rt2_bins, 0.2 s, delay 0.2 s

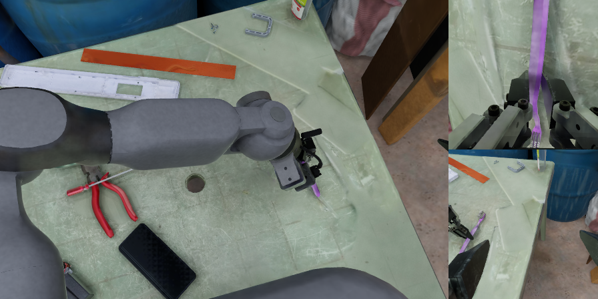R 294 -453 243, 75 30 -60, 38 -93 2, 88. L 360 -238 24, 3 -42 -91, -8 90 -42, 13. Camera 103 8 916, 34 -8 -94, -24 -97 0

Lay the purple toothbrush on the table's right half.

0 128 128 128 128 128 128 0 128 128 128 127 128 128 187
